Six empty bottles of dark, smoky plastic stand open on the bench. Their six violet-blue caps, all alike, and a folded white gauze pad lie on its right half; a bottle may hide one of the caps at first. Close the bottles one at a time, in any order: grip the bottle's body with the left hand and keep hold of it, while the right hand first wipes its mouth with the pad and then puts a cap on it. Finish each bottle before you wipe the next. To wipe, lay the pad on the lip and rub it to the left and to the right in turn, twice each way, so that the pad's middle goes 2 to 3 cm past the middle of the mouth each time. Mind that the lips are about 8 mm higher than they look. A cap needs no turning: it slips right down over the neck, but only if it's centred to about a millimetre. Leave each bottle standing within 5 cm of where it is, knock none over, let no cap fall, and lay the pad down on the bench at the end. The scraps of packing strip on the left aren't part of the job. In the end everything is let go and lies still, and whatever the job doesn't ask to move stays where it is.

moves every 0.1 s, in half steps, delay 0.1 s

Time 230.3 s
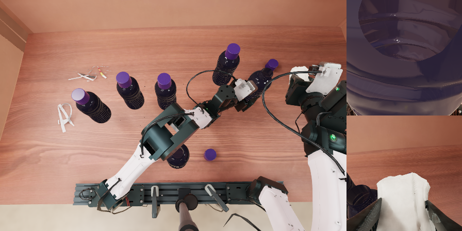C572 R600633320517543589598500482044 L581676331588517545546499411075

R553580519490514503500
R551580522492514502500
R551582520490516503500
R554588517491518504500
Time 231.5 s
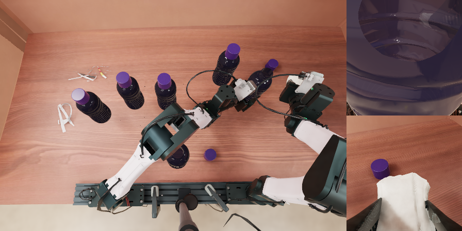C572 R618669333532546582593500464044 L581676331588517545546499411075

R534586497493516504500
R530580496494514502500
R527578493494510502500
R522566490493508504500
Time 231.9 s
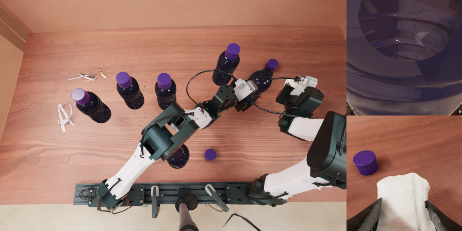C572 R621679334536547581591500459044 L581676331588517545546499411075

R518554489495508503500
R516546492497506503500
R514544490494506502500
R512544489494504502500
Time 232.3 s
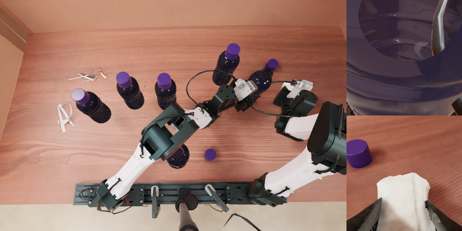C572 R622686334537548580591500458044 L581676331588517545546499411075

R512530489496504501500
R510530489495504503500
R512530491495504503500
R512532491
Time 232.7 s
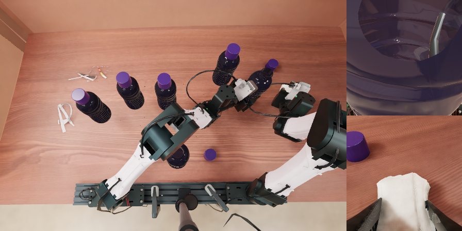C572 R622689334538548579590500457044 L581676331588517545546499411075

R513534493
R513528493
R513522493
R513514493
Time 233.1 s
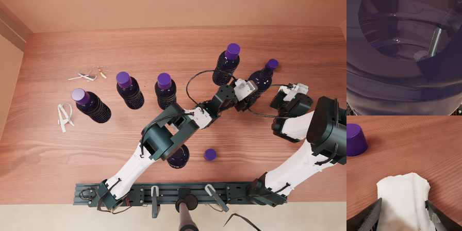C572 R622692334537549579590500457044 L581676331588517545546499411075

R513512495
R513512495
R513514495
R511510495
R508504498
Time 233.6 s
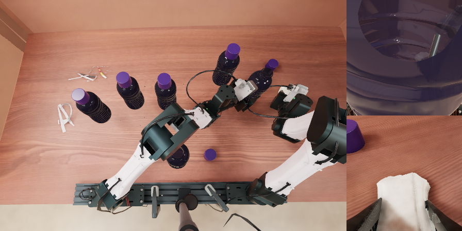C572 R623693333538550578590500456044 L581676331588517545546499411075

R504500501
R503500503
hold
R503498503
R503498503
R503498503
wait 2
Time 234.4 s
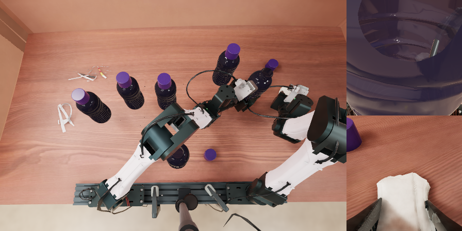C572 R623693333538550578590500456044 L581676331588517545546499411075

hold
hold
R500498500500500500540
R500500500500500500540
R500500500500500500528
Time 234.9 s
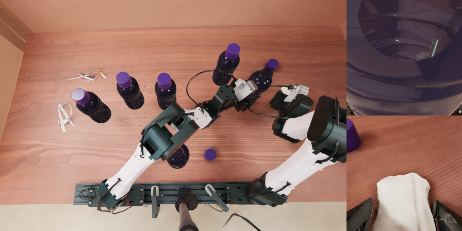C572 R624693333538549578590500456073 L581676331588517545546499411075

R500500500500500500508
hold
hold
hold
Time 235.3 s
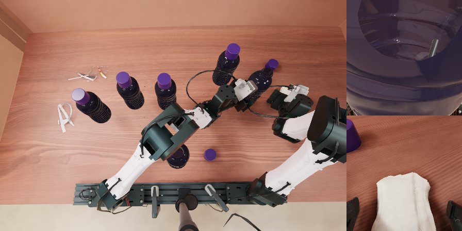C572 R624693333538550578590500456091 L581676331588517545546499411075

hold
R500496500
R500494500
R500474500
R500452500
R499422504501496498500
R500392515507494496500
R495390545509482496500
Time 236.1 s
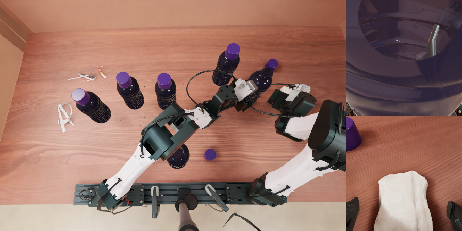C572 R623690331537555575590500455091 L581676331588517545546499411075

R487400569507472496500
R476428581501460498500
R462444582498454499500
R455452582498450499500
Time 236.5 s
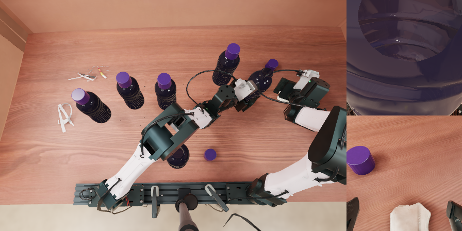C572 R624678342528557577594501466091 L581676331588517545546499411075

R449468582496448499500
R442488577492446500500
R437496574490444501500
R442504571491450498500
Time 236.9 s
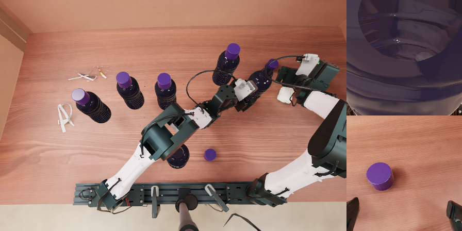C572 R621675352513562577599501483091 L581676331588517545546499411075

R449510565497458497500
R453518556498464499500
R460516535498472501500
R465516526502480499500
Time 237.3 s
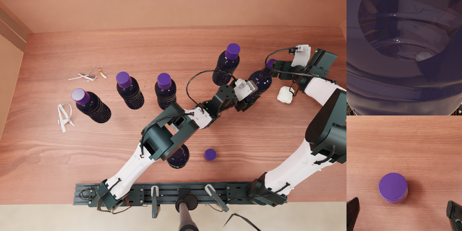C572 R617678361500566575600501499091 L581676331588517545546499411075

R469514523504484499500
R471518522504486499500
R473516522502488499500
R473506517504488501500
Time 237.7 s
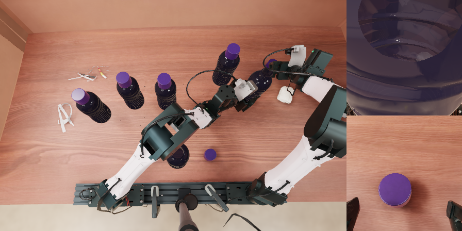C572 R616682363498567574600501502091 L581676331588517545546499411075

R474502519504490501500
R474504519504490501500
R474510519504490499500
R474510519504490499500
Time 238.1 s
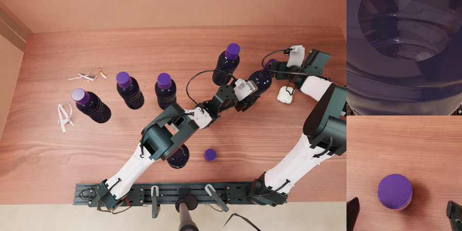C572 R616684364498566575600500503091 L581676331588517545546499411075

R475506517504490499500
R477500514504490499500
R477496514504490499500
R477494514504490499500
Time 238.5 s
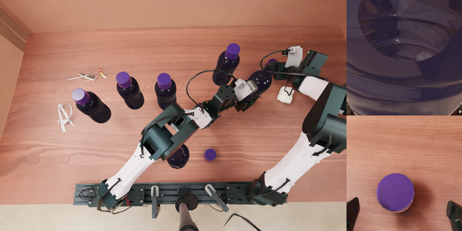C572 R616685364497566575600501503091 L581676331588517545546499411075

R476494512504490501500
R476496512502490501500
R480498509502492501500
R485498506
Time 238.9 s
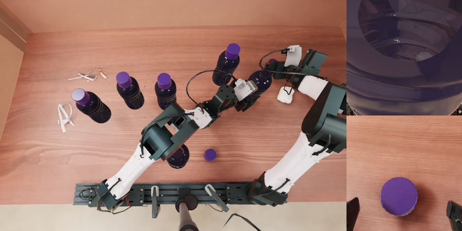C572 R614685365496566575600501505091 L581676331588517545546499411075

R492500502
hold
hold
hold
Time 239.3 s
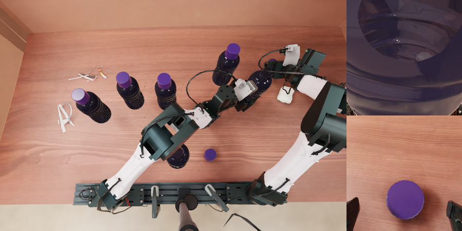C572 R613684366494565576600501507091 L581676331588517545546499411075

hold
R500512506500500500495
R500526515500500500495
R499536519500500500492
R496538518498502501492
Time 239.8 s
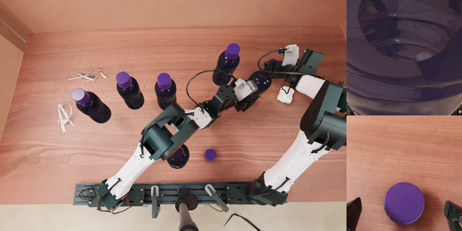C572 R613688368494565576600501508084 L581676331588517545546499411075

R498530515500502500492
R502520514500502500492
R504510509500504500492
R505502505500504500492
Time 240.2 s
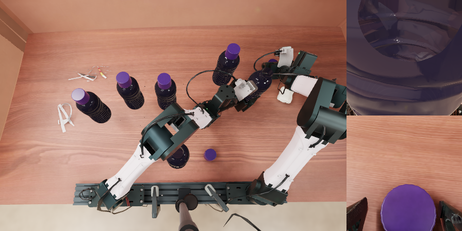C572 R612693370493565576600501509071 L581676331588517545546499411075

R505498503500504500492
R504498501500504500492
R504498501500504500492
R504498501500504500492
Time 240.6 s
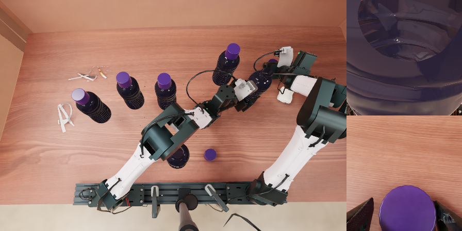C572 R612693370493565576600501509060 L581676331588517545546499411075

R504500501498504501492
R504500501498504499492
R504500499499502498492
R501502498498502501492
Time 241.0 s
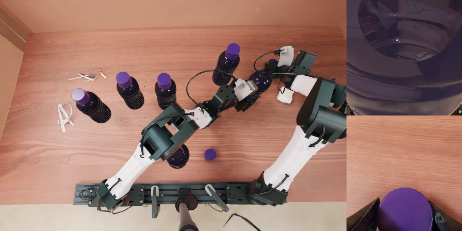C572 R612692371494565576600500507047 L581676331588517545546499411075

R499504496498500501492
R499502496498500501495
R499478496498500501495
R499454496498500501506
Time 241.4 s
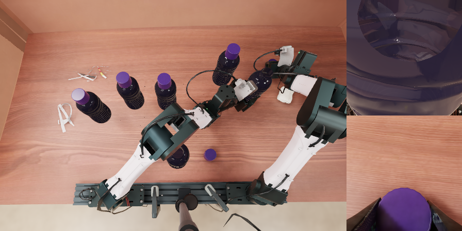C572 R612692371494565576600501507046 L581676331588517545546499411075

R499412490
R500370485
R502336477513502495500
R508358490519502493500
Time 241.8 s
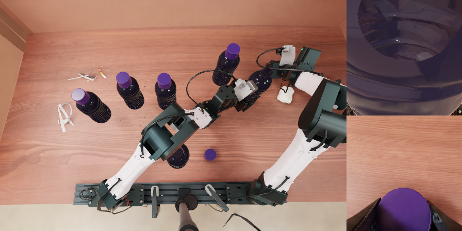C572 R611683366493570571600504507046 L581676331588517545546499411075

R507368473517504494500
R503398439506506498500
R498396414502508499500
R496384404506508498500
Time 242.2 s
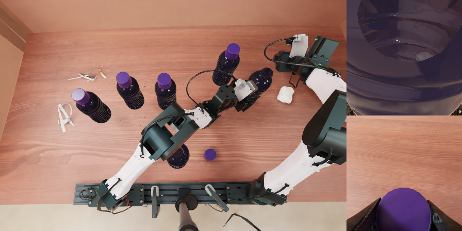C572 R610667362495567574600501506046 L581676331588517545546499411075

R499384401508510498500
R493402392506510498500
R487418388504512499500
R485436394502512499500
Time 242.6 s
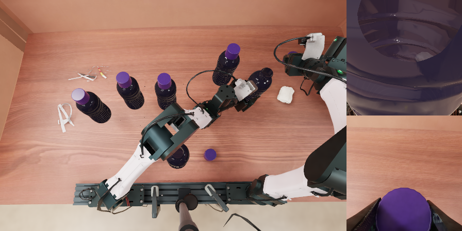C572 R607649348498565576600500503046 L581676331588517545546499411075

R487448404502510499500
R487462412502510499500
R482474414500510500500
R475478413500508500500
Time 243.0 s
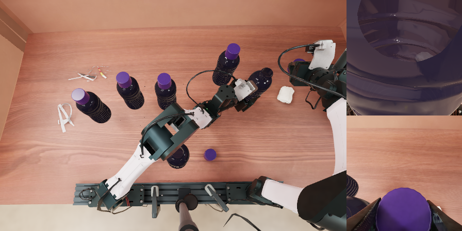C572 R603639332501564577600500498046 L581676331588517545546499411075

R473480414500508500500
R464486418500508500500
R458494420500506500500
R449502424498506501500
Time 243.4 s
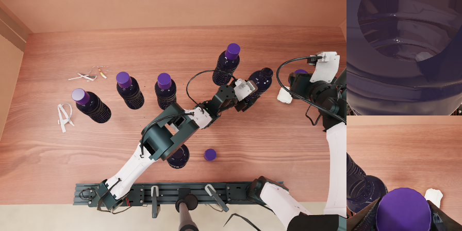C572 R597634319504564577600500495046 L581676331588517545546499411075

R445506440
R448508458
R457512468496506501500
R468516473496506501500
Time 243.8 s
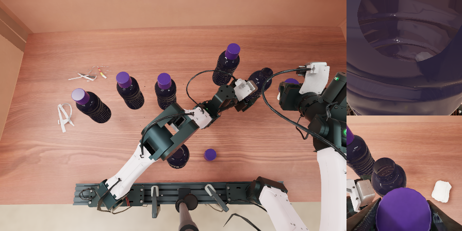C572 R587633312503564577600500496046 L581676331588517545546499411075

R480514489496506501500
R489512499498506501500
R493512504498506501500
R496510507
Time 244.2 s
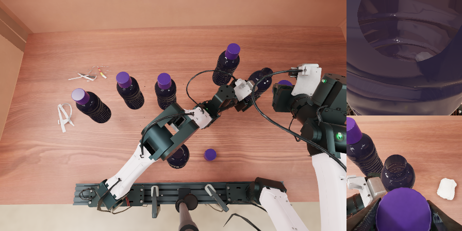C572 R583633312504565576600500495046 L581676331588517545546499411075

R497504511
R495500514
R495494514
R497488511
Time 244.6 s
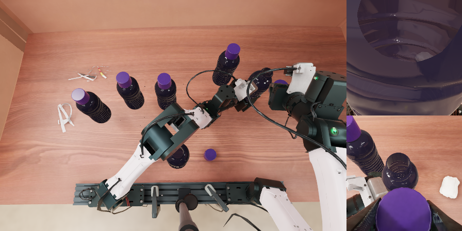C572 R582635314504567574600500494046 L581676331588517545546499411075

R500484508
R502480506506502498500
R503480505506502498500
R503480505506500498500
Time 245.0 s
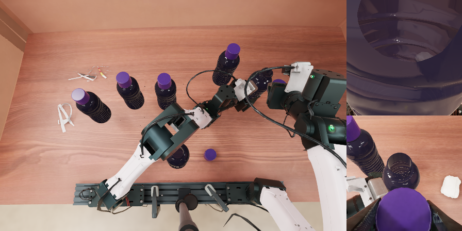C572 R582636314505567574600500493046 L581676331588517545546499411075

R503484503506500498500
R501486502
R502490501
R502490499
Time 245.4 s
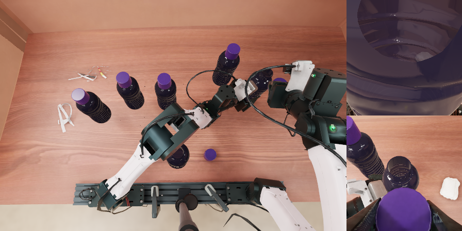C572 R582635315505566575600500493046 L581676331588517545546499411075

R502492499
R502494499
R502496499
R501496498
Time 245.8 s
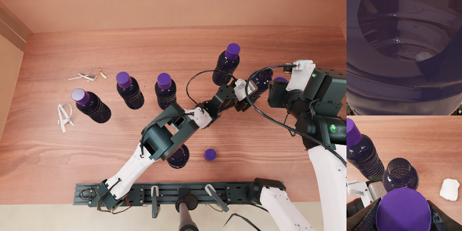C572 R582634315505565575600500493046 L581676331588517545546499411075

hold
hold
hold
hold
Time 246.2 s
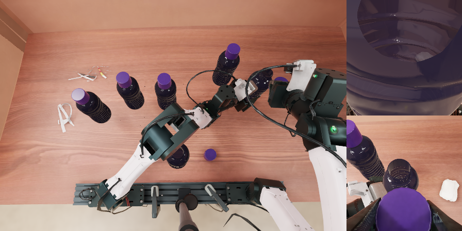C572 R582633315505565576600500493046 L581676331588517545546499411075

R498504509506500500500
R498504515512500499500
R496516518516500500500
R493540512513500501500
R489554515509500502500
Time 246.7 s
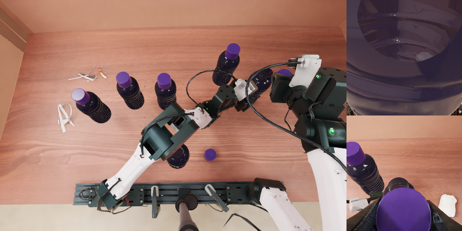C572 R582628319506553584600499493046 L581676331588517545546499411075

R489556520509500502500
R490554523505502503500
R489558521499502504500
R490560519495502503500
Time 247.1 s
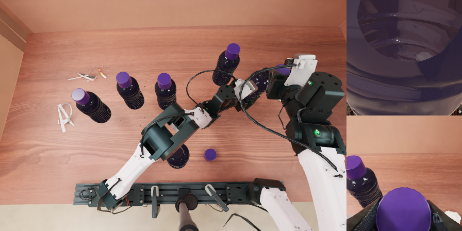C572 R581629325506541591600498494046 L581676331588517545546499411075

R491560513493502504500
R494558510493502504500
R494556510493502504500
R496556509491502504500
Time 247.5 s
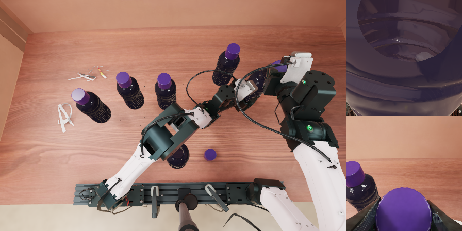C572 R581630328507537593600498494046 L581676331588517545546499411075

R494556510491502504500
R495556505491502504500
R494554500489500505500
R495554495486500504500
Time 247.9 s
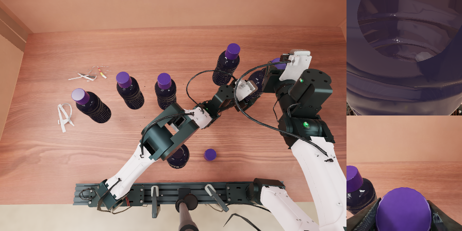C572 R581631331507535593600498493046 L581676331588517545546499411075

R494550493488500503500
R494550493488500503500
R494550493488500503500
R495540495489500505500
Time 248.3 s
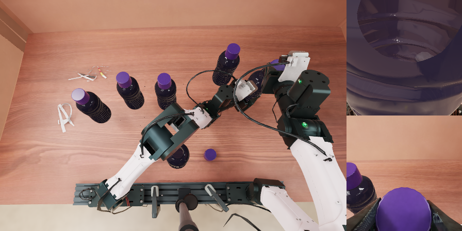C572 R581634330507538592600499493046 L581676331588517545546499411075

R498522499495500503500
R498510499
R498508499
hold
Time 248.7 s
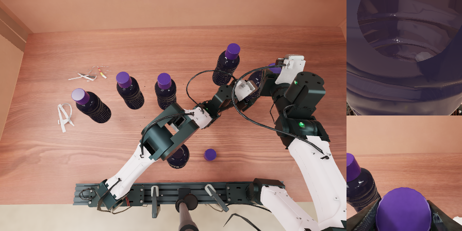C572 R581637330506540591600500493046 L581676331588517545546499411075

hold
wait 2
R501488512502500499500
R500476523506500498500
R501476527506500498500
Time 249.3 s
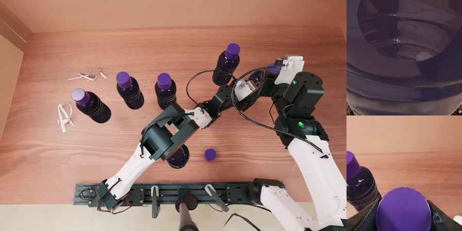C572 R580638330506541591600500493046 L581676331588517545546499411075

R503476526506502498500
R503478520504502499500
R502476516502500499500
R502480514494500500500
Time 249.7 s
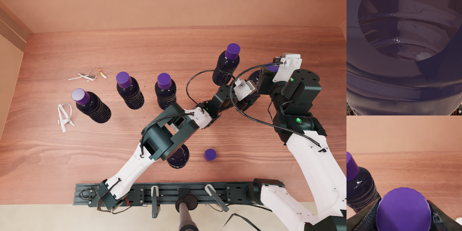C572 R580639332506542591600500493046 L581676331587517545546498411075

R504482514485500500500
R503488512480500501500
R503490512478500502500
R503494512480500501500
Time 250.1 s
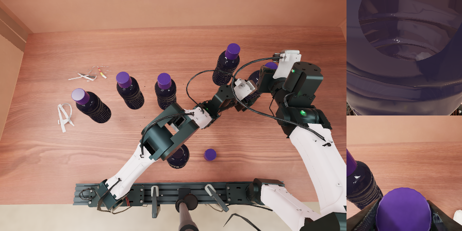C572 R580641333506554584600500493046 L582676331588517545546499411075

R501496510482500501500
R500494508490500501500
R500492508496500501500
R500492508
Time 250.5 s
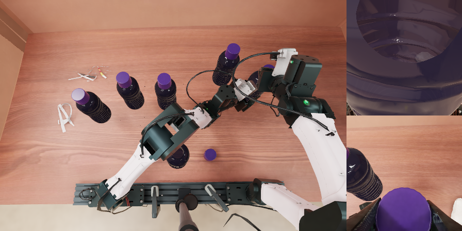C572 R581644332506563577600500493046 L582676331588517545546500411075

R502494506498500501500
R501496504
R501498504498500501500
R501498504
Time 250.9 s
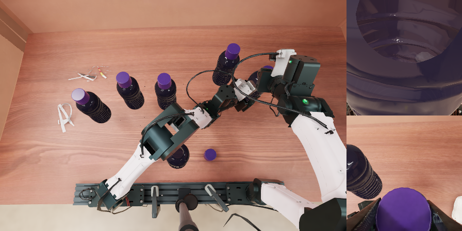C572 R581645332506564577600500493046 L582676331588517545546500411075

R501498504
R499498504
R501498504
R501498504
R501498504
R501498504
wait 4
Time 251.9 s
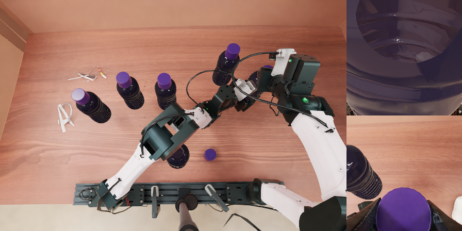C572 R581646333506565576600500493046 L582676331588517545546499411075

hold
R500496500500500500540
R500494500500500500540
R501486502504500499526
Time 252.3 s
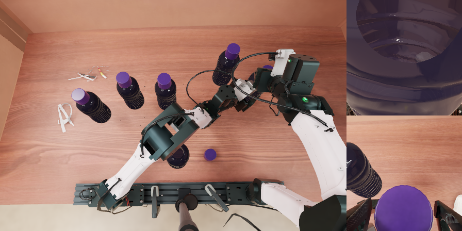C572 R581647332506566574600500493085 L582676331588517545546499411075

R501480504506500498507
R501480504
R499480504
R499480504
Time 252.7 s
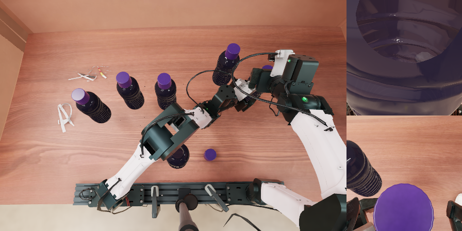C572 R581647332506566575600500493091 L582676331588517545546499411075

R501480504
R501482502
R501486502
R500488500
R500488500
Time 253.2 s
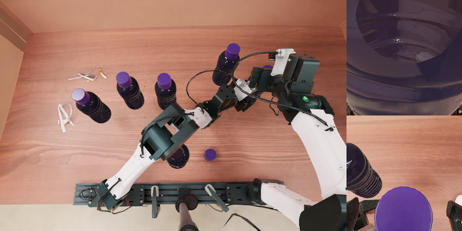C572 R581646333506566575600500493091 L582676331588517545546499411075

R500490500
R500492500
R500496500
hold
